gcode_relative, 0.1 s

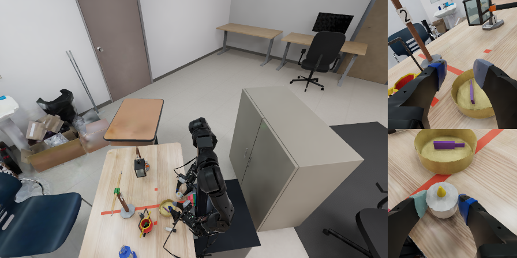R 141 -39 27, 64 63 -45, 69 -72 -1, 36. L 189 66 112, 73 -68 5, -62 -70 -35, 31. Camera 123 560 1116, -10 -74 -66, -99 13 0

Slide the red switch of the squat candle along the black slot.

T1 G91 G1 X0.5 Y-0.2 Z0.0 A0.1 B-0.1 C0.3 S57.7
T2 G91 G1 X0.0 Y0.0 Z0.0 A0.0 B0.0 C0.0 S31.8
